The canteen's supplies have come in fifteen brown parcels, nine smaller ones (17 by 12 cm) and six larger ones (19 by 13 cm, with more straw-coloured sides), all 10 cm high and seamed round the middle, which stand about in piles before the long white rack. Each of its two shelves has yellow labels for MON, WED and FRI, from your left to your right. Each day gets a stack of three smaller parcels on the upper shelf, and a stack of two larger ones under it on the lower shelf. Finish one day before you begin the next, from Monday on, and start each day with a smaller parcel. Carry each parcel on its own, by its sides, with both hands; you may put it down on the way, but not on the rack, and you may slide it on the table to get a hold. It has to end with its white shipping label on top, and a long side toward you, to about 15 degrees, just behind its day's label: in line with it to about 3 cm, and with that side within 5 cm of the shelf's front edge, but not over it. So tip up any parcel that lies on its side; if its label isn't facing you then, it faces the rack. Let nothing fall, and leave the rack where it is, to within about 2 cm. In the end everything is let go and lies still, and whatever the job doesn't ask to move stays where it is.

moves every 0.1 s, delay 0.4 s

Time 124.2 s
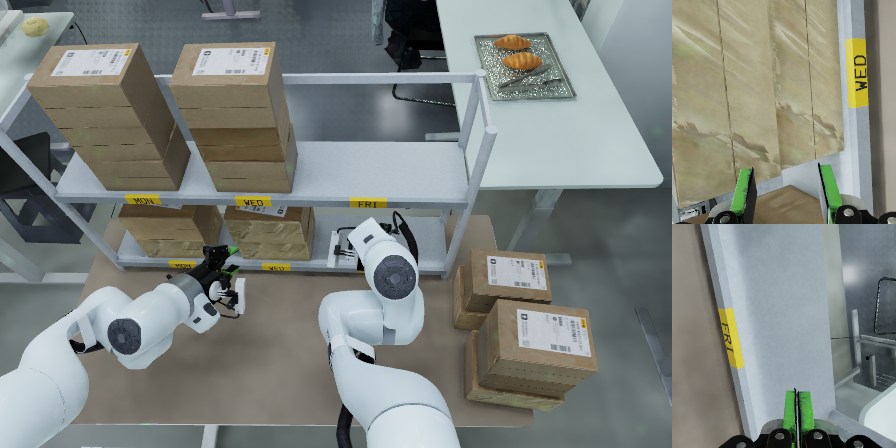C555 R514726387497579561514440578000e522649236 L426731385534555576495582443042e366647253

R559475474489497506500 L563487472499509494500
R557474471492497507512e519497497 L562486471499509494500
R557474469494496508507e520497497 L562486469498509494500
R555478465497496509513 L560484469498508494500
R555479463499496509507 L560483468498508494500
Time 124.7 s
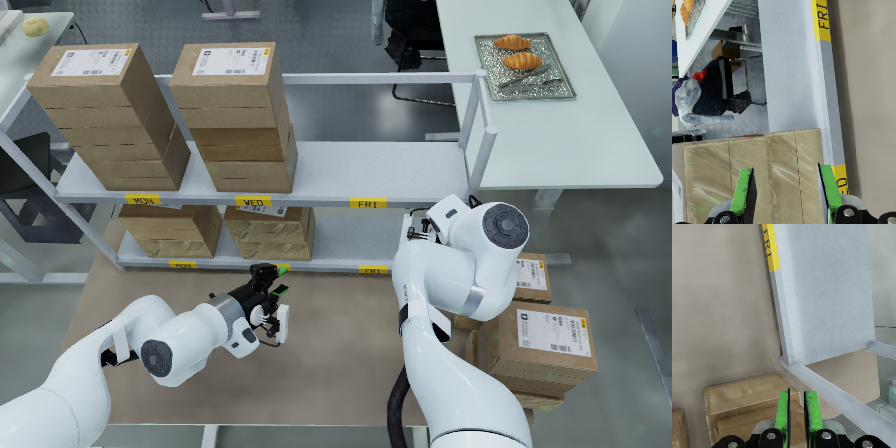C555 R546712374488591539518463591012e528649231 L459726368552552568494581442042e368648250

R551482460502496508512 L559484466498508495500
R548485457503496507505 L557484468498507495500
R545490453505497506509 L557482468498507496500
R545492451507497505500e507507479 L560483465498507496500
R542498448509497503507e504511473 L560483466498506496505
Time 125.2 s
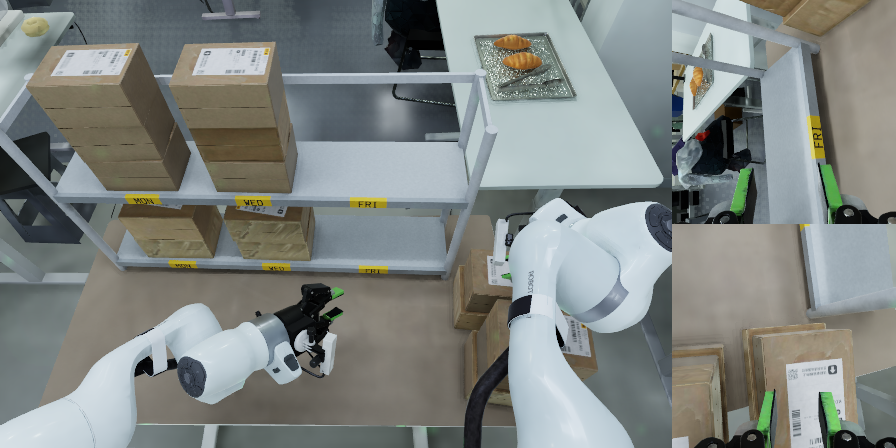C555 R575699355472590534517470594029e535648227 L491718348568547556493580441042e372649251

R539503446510497502500 L560484468498505496505
R535508446512498501500 L560484467498505497500
R533510445513499500500 L559483469498505497500
R526514450512499498500 L552485473498503498500
R521515454512499498500e496524466 L547488476498502498500
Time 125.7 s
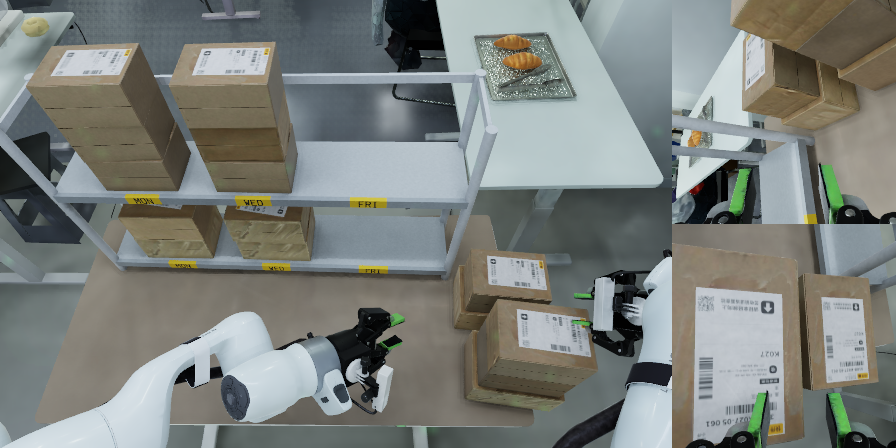C555 R599694329462581544516458590039e537652217 L521708328578543544491579439045e380652253

R513512469508499498500e501522470 L534492482
R508509481506500499500 L523495489499501500500
R503505495 L508499498
R501504498e501501498 L503499499
Re502501498 L500502499
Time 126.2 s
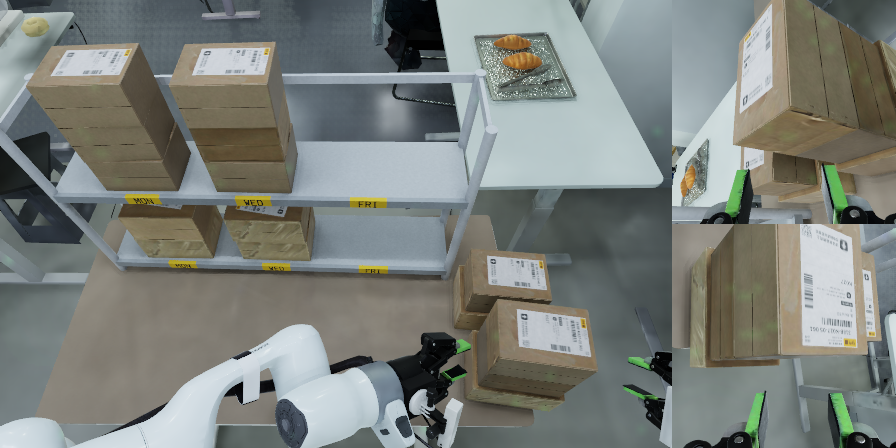C555 R613699303463570562513438578041e532661204 L547701312583541537491577437047e391659254

L500502499
L500501499
hold
hold
hold
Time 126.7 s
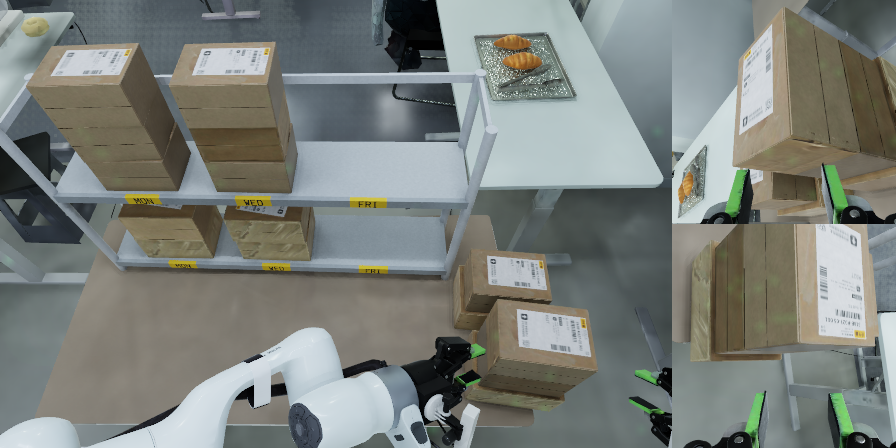C555 R614700300464568564513435575041e533665198 L551700310584541537490576436047e394661254

hold
hold
hold
hold
hold
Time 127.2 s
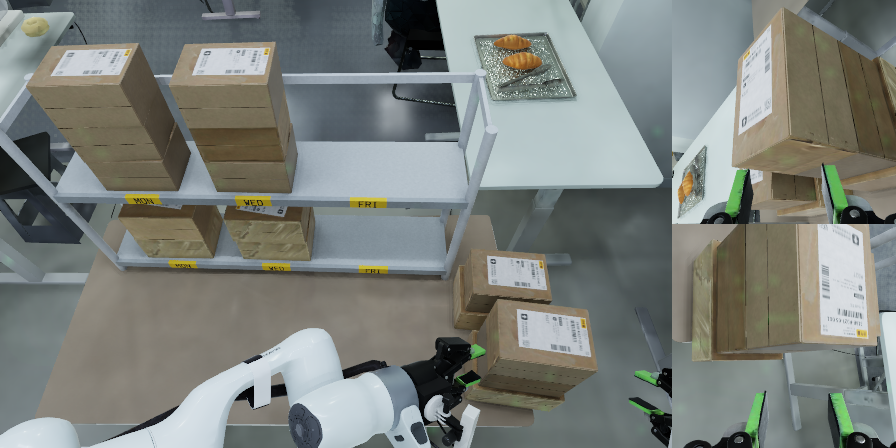C555 R614700300464568564513436575041e533665198 L551700310583541536490576436047e394662254

R500505505 L502506505
R500510509 L504511509
R498522520 L509524520
R498529527499499499500e520502494 L512531526
R497534532e524502493 L514534529
R496532531 L515530526
R495523519 L514520516
R495515511 L513512510
R490504506e503508491 L515503502
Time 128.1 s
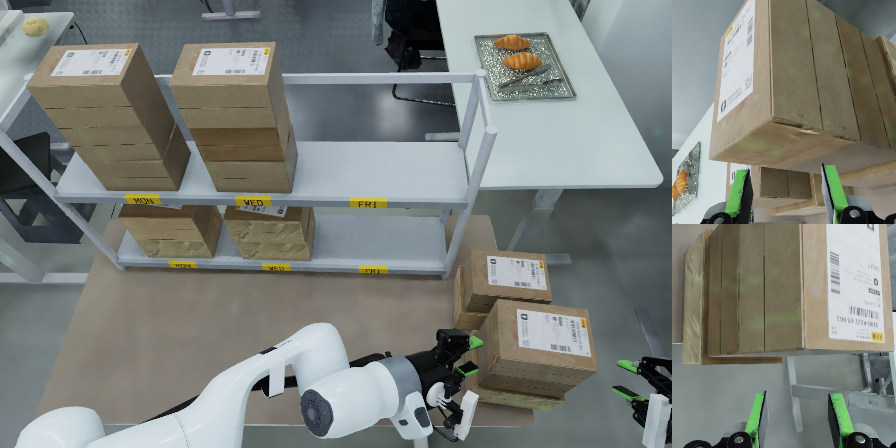C555 R613710309464569563511436576041e536665198 L554711319583542537490576436047e400667259

R485503504e500513487 L518500500
R484500502 L517499500
R488501500 L514499499
R489496501 L507494500
R489490503 L504488499
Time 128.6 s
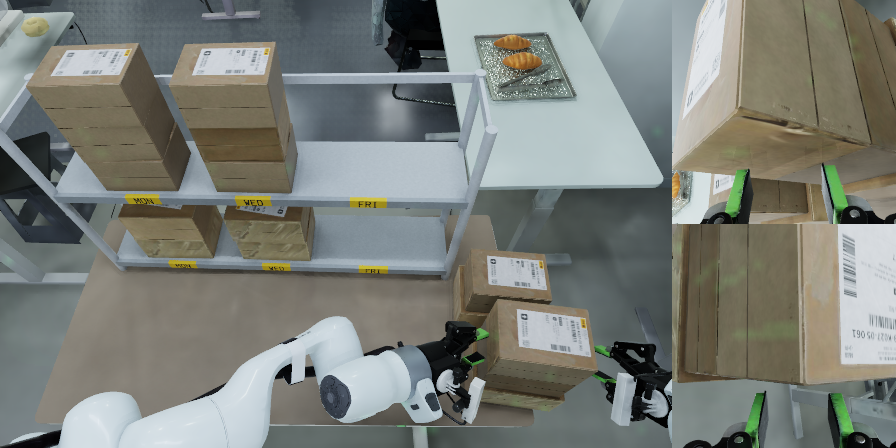C555 R609719317464569563511436576041e542666196 L561720325583541537490577436047e407675266

R482481507 L497478503501500500500
R477475511e501505495 L491471506501499501500
R476481512e501505495 L490475506
R480489509500498501500 L494484502500499500500
R486498504 L501494498
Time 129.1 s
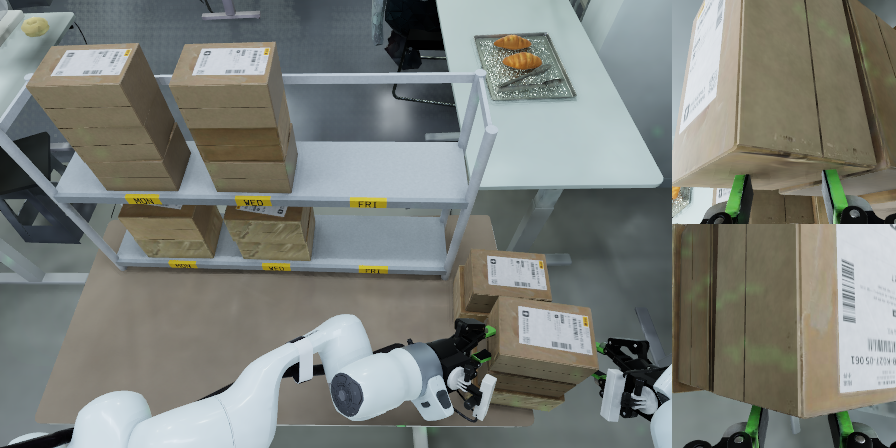C555 R607716318467569564512436576041e541669193 L564718327583542537490576436047e408678267

R489499501 L503495496
R490501500 L504495495
R490500501 L504495495
R490500501 L504495495
R490500501 L504495495
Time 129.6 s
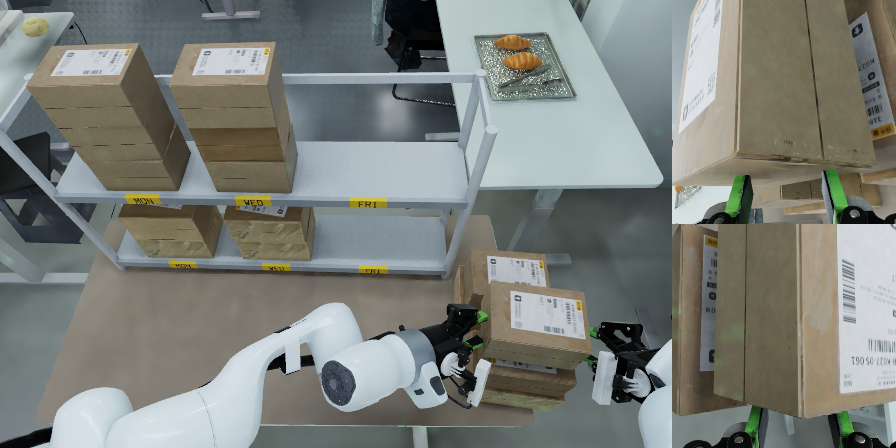C555 R602709322467569564512435576041e541670192 L559711331580544540490577437047e404673267

R490500501 L504495495
R490500501 L504495495
R490500501 L504495495
R490500501 L504495496
R490500501 L504495496
R490500501 L504495496
R490500501 L504495495
R486497504 L501492498
R483494507 L497488501500500499500
R473486515499498501500 L487480509501498500500
R466480521499498500500 L479475513501496502500
R455474529 L468468520501494503500
R449471532499498500500 L463464522500494504500
R445469534499497500500 L460463524501493504500
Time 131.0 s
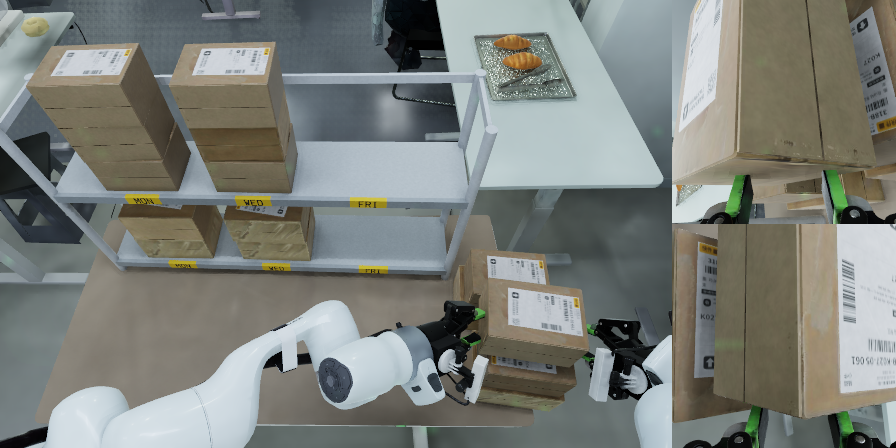C555 R600707324467569564512435575041e541670192 L557709333580544541490577436047e402671267

R445469534499497500500 L460462523501493504500
R446471535499496500500 L461463521501492503500
R444471535499496501500e514483518 L460464522501492503500
R443472535498497501500e514482521 L459466525501492504500
R443474536498497501500 L460468526501492504500
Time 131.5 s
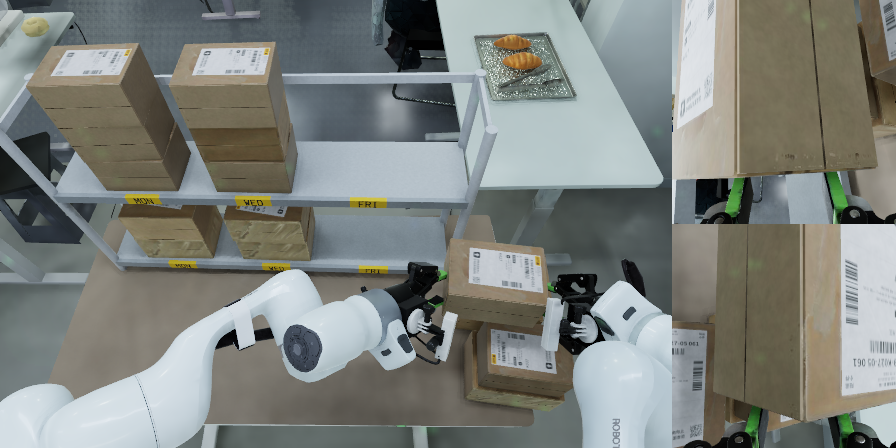C555 R581692340469570564509435576041e543667195 L537694348570550551492577436047e390660266

R444478539499498499500 L461471529501493505500
R445481542 L462474532501493504500e483494509
R446486546 L464479538501493504500e490498511
R448488549499498500500 L465482542502493504500
R455495554 L473489546501494505500
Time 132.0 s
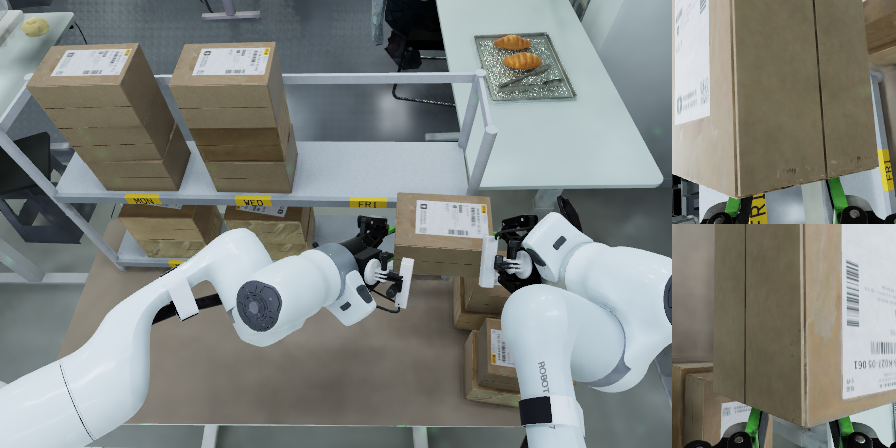C555 R557677359468571563506435576041e548658205 L513678365556556562495576436047e377652266

R459498557499498501500 L478492550501493505500
R466503555499497502500e504485557 L485498550501494504500
R471506551499496502500 L490501545501495503500
R478509538499497502500 L496504533501497501500
R481510529499497502500 L500506524501498501500
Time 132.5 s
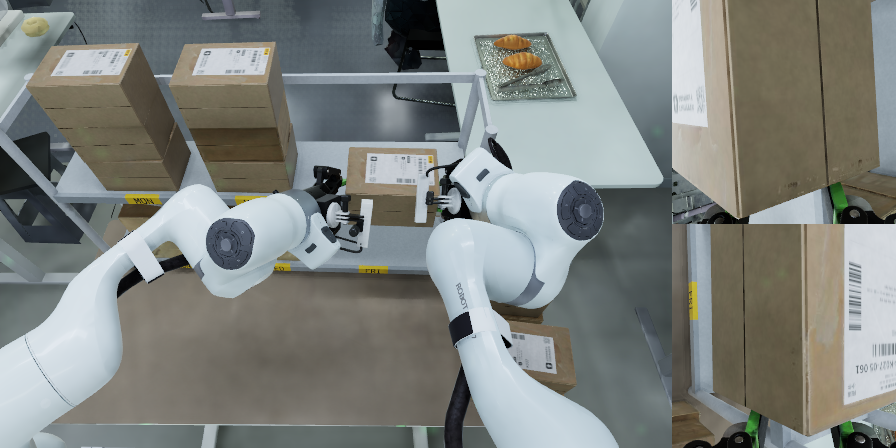C555 R536671385470572563505435576041e547648226 L491671389540561569496576436047e374652271

R485511516499497502500 L504507512
R486511511 L505507508501500499500
R488509505 L507505503
R489508502 L508504500
R489505500 L508500498
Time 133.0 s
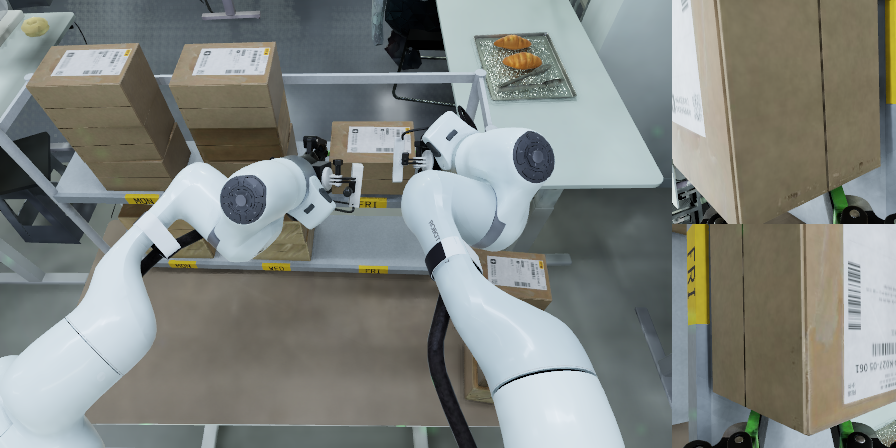C555 R529676408467572561503436577041e548643248 L484675410529562573496577436047e384658278

R489504500 L508499497
R493503500 L504498497
R497503500 L500498497
R501503500 L496498497
R505503500 L493498498
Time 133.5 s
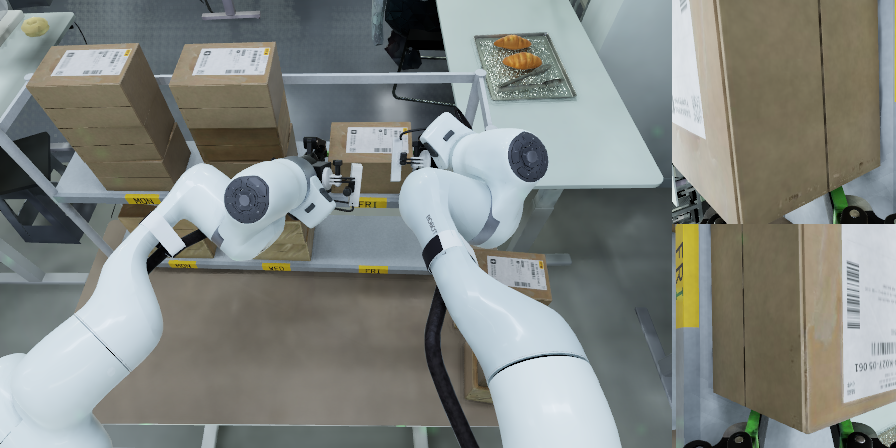C555 R529678409467571562503436577041e548643251 L484678411529562573497577436047e385659279

R507503500 L492498500
R506502500 L492499500
R502502500 L495499500
R501502500 L498499500
R500502500
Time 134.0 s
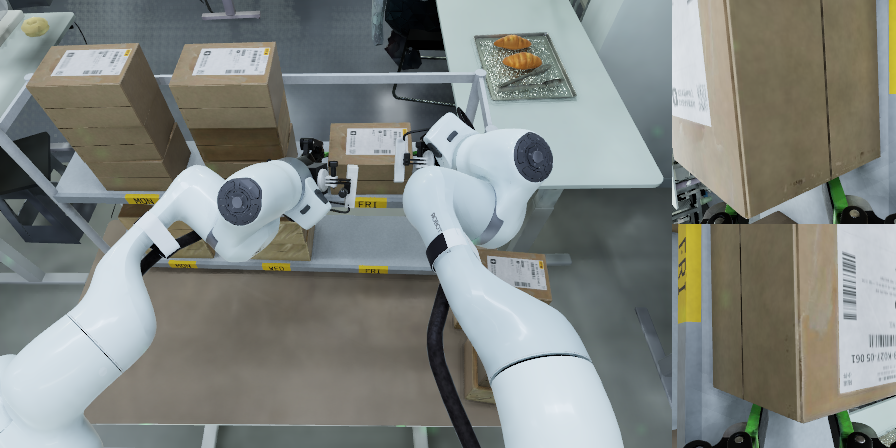C555 R530678409465571561503436577041e549643251 L482677411530562573497577436047e383658278

R500502500
R500502500
R500502500
R501502501
hold
hold
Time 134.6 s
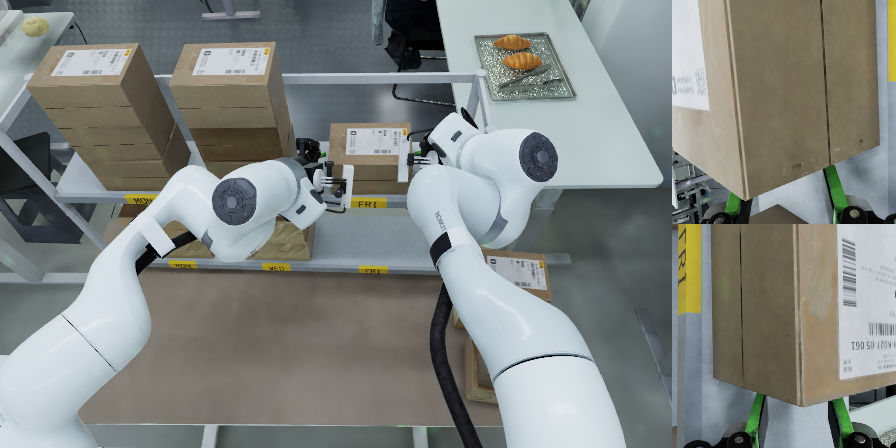C555 R531678409465571561503436577041e549643250 L481677411530562573497577436047e381657278

hold
hold
hold
hold
hold
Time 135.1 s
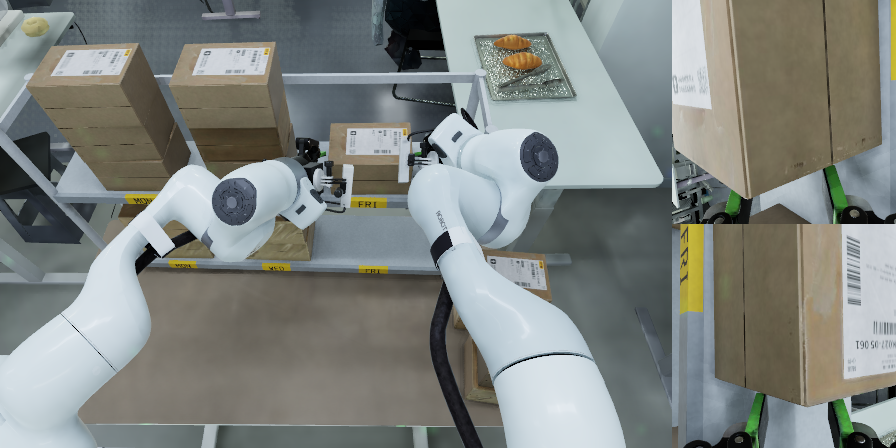C555 R531679409465572560503436577041e549643250 L480677411530561573497577437047e381656278

hold
R503499493501501498500 L497499494499499501500
R506499485501501497500 L494498489
R513499468502502495500 L490497475498499501500
R519500458503503493500 L488497467498500501500
R524503453502504493500 L492501461497500502500
R525507454500503493500 L497504462496500501500
R529512458498501495500 L508510462495501500500
R531514459497501497500 L515512462495502500500
R540521457494501499500 L528520458494503499495
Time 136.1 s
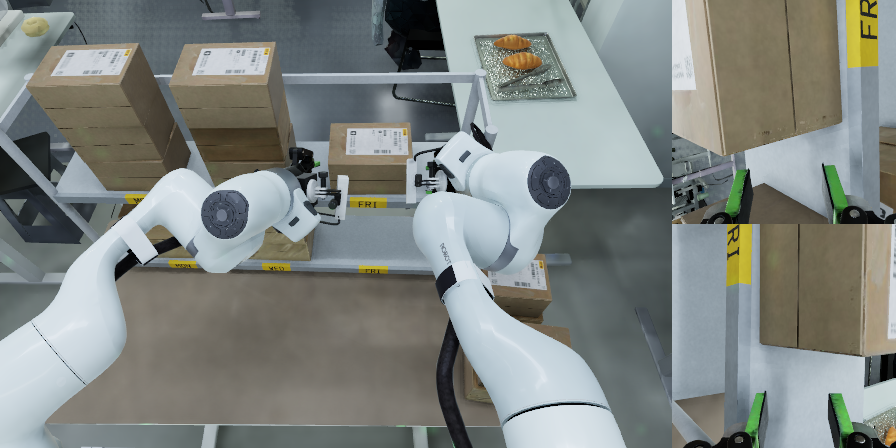C555 R537678396472572563500434575041e548645237 L477676401529563572496576435047e374652273

R546526455492501499500 L538525454493503499495
R550529457491501501505 L546529454493504498488
R549528460491502502505e507509482 L548528457494504498492
R549529461490503502507e506507487 L549528458495504498484
R548528461490503502500 L549528458495504498490
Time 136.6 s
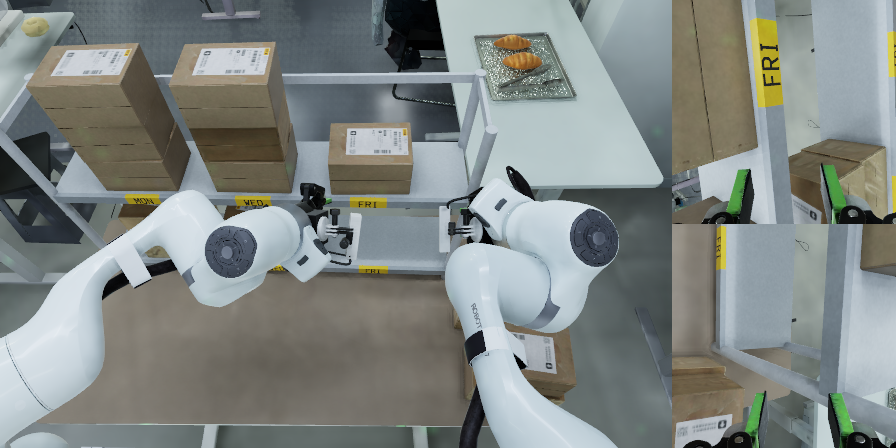C555 R554686373479578559498440580041e547651218 L485682379531570565494569428043e369649269

R547527461491503503506 L550528459495504497481
R546527460492503503500 L549528460494504496489
R545526457493503503505 L549528459494504496483e525515499
R544526456493503503500 L550528459495504497492
R543524454495502504500 L550528460495504497490
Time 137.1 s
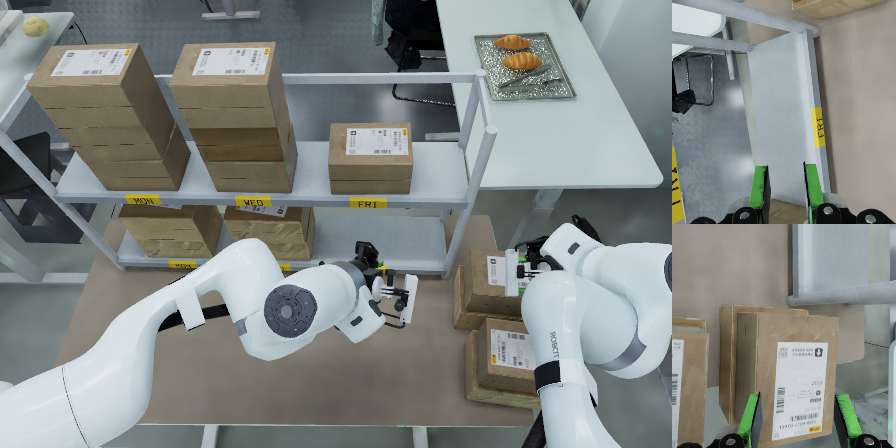C555 R580701351477586545505455589049e548655210 L511698354538574555490562422022e380653265

R543524453497502504500e504506491 L551528459495504496500
R539521456499501503500e504507489 L546525463495504496500
R532517459500500503500 L540521468496503497500
R520511472 L527513480497502498500
R513507482500499501500 L517508487
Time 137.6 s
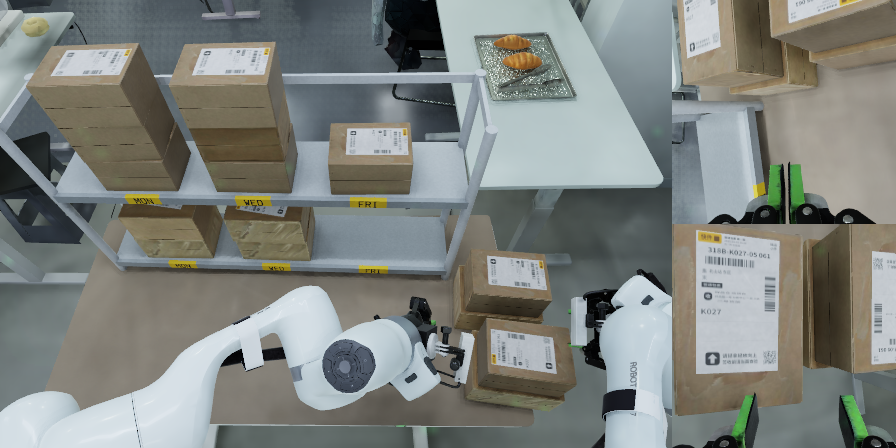C555 R604714327473589536513466593054e546656208 L536714331547577544488555417002e393662262

R504503494 L506502496
R501502498 L502500498
L500499500
hold
hold
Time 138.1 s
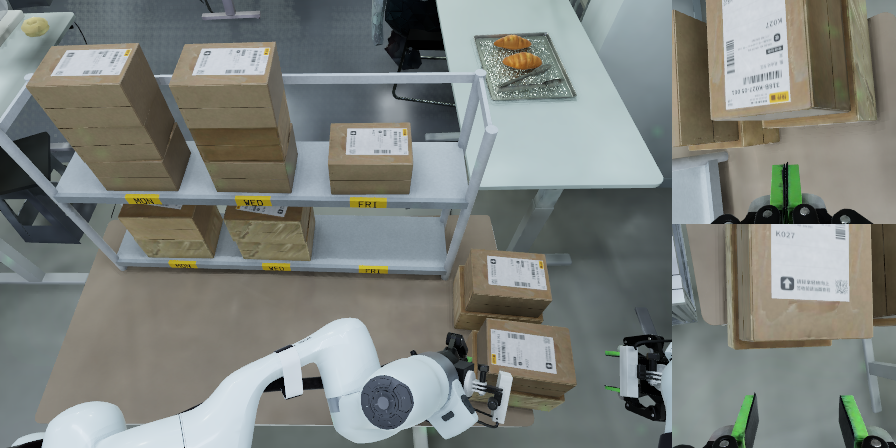C555 R616720311470588537515466593054e547658205 L551722317552577538487551415000e403670261

hold
hold
hold
hold
hold
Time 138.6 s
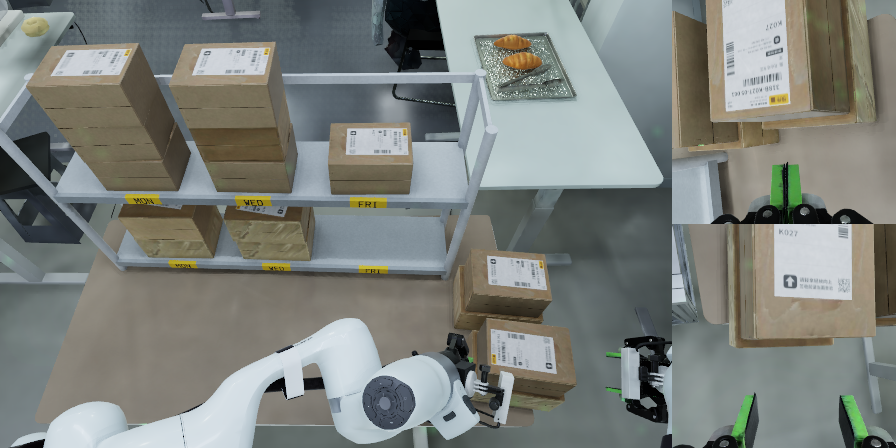C555 R616720311470588536514466593054e547658205 L551722318552577538487551415000e404671261

R500508503 L501507504
R499515506 L503514507
R497532512 L508529517
R496543517 L512538523
R495545518 L514540524
R494539517 L515534519
R492523511 L514519509
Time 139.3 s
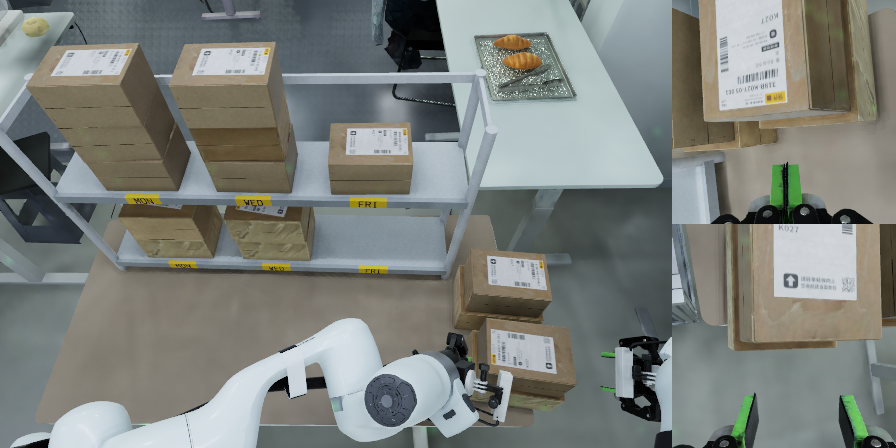C555 R615727313469588536514467593054e549657206 L552728320551577538486551415000e406675262

R490514506 L513510505
R487503503 L515502501
R483500502 L517500499
R486499502 L515499499
R490500501 L510499500
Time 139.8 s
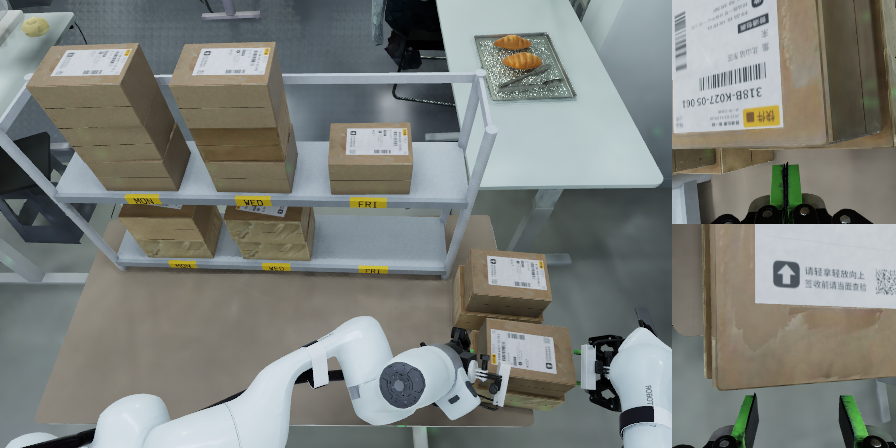C555 R612744320470588536514467593054e552655210 L559744329551577538486551415000e414686267

R489494501 L507494499
R489489501 L505488498
R485478502 L501475499
R482471505 L497466501
R481475506 L496471501
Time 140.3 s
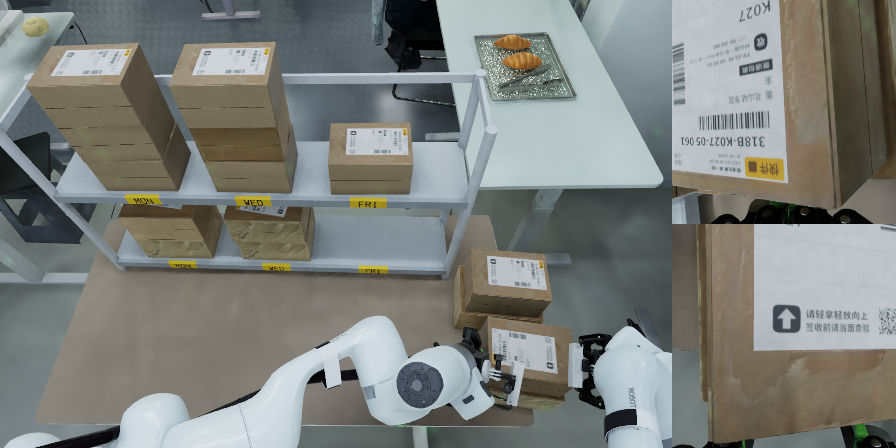C555 R608744321471589537515466593054e550656208 L564744329550578538486551415000e417694269

R483485504500498503500e502505493 L498482500
R487496502e504504494 L503494498
R489498501 L505495497
R490500500 L505496496
R490500500 L505496496
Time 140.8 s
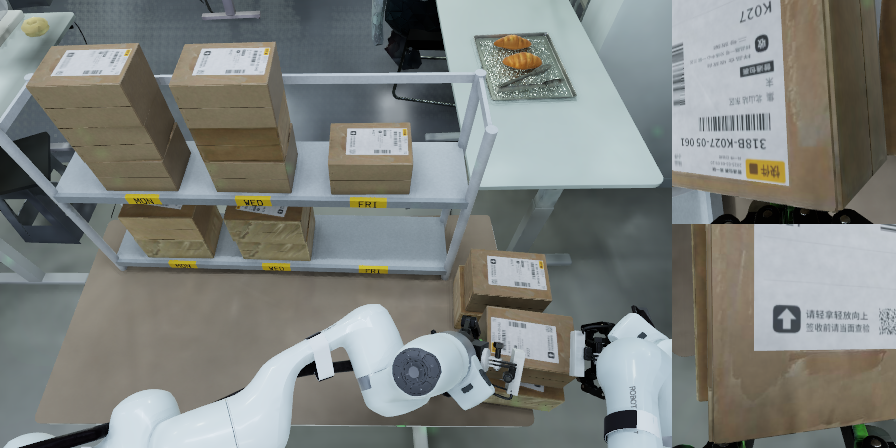C555 R605733323472589537515466593054e548658206 L561733331550578538486551415000e415690270

R490500500 L505496496
R491500500 L506496496
R491500500 L506496496
R491500500 L506496496
R491499501 L506496497
R490499501 L506496497
R490499501 L506496497
R490500500 L505496497
R490500500 L505496497
R488495502 L503491498
R485489504 L500485500
R476476510 L491473505501500498500
R469469514 L484465509
R459459520499497502500 L475455514504499498500
R455455523499497502500 L470451517506499499500
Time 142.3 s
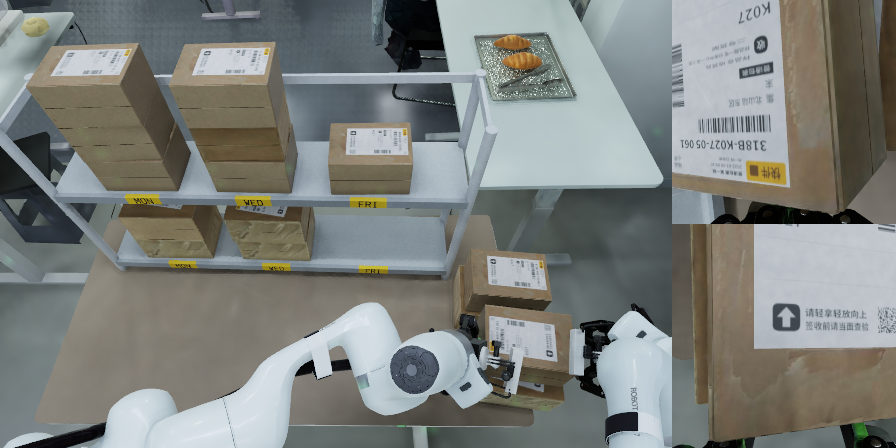C555 R604731324471588537515466593054e549658205 L560732331550578538486551415000e414688270

R452451526499497502500 L468449519508498499500
R452452526499497503500 L469450519508498499500
R453452526499497503500 L470450520510498499500
R453451527499497504500 L470449520511498500500
R453450527499497503500e511489520 L471448520512498500500
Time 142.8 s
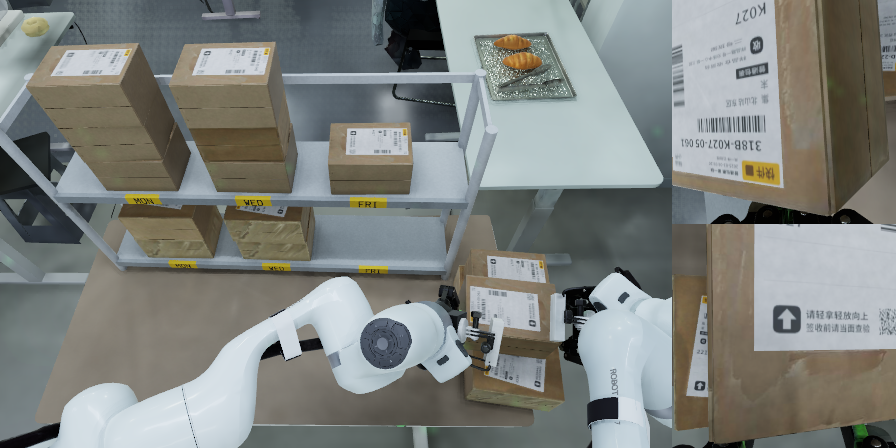C555 R589709335471588537513465593054e550658206 L544709342548575545488556418000e403672269

R454451527499496503500e511488525 L472449520512497500500
R454451527499497503500 L472451521513497500500
R453451527499497504500 L472451521513497500500
R452451528499497504500 L470452522512497500500
R451452529499497504500 L470453523512498500500
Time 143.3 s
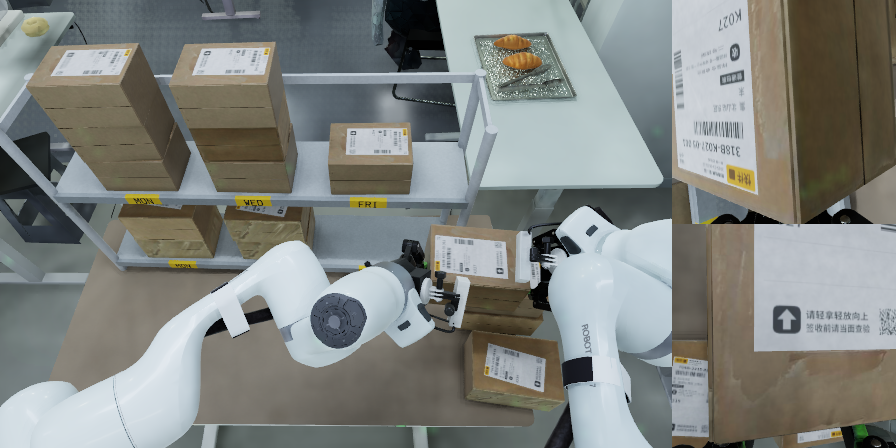C555 R571684351469588537511465593054e553652216 L526683356543566562491571430000e391660267

R451455532499497503500 L470456526512498500500
R451457534499497503500 L470459529512498500500
R453465540499496503500 L472467534510497500500
R456470543499496503500 L474473537508498500500
R459481550499497504500 L478484544506498500500e502505516
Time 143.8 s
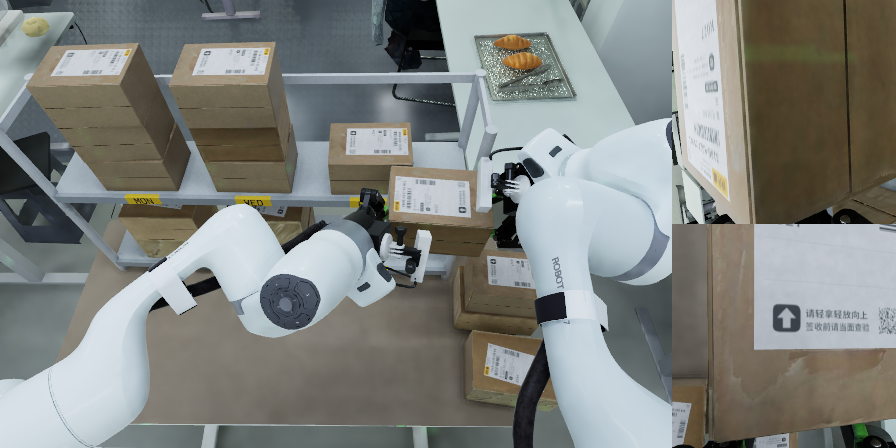C555 R554662365465587536510465593054e554647231 L509660370537553576494583445000e383655267

R462488554499497504500 L480490550505498500500
R468498553499497504500 L487501549503498500500
R473503550500497504500 L492506545501498500500
R479506536500497503500 L498509532
R482507526500497503500 L501510523500500500500
